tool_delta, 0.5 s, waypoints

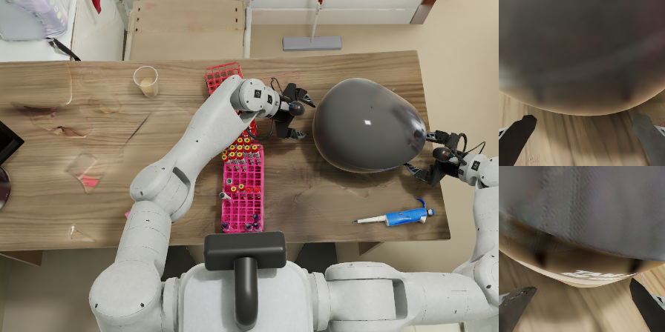R 449 1200 476, -57 63 52, 44 -29 85, 81. L 168 1180 563, 72 69 8, -20 31 -93, 81. Camera 1268, 0 94 34, 100 0 0

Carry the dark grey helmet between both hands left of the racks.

R514496515502503500501 L516501516500503500501
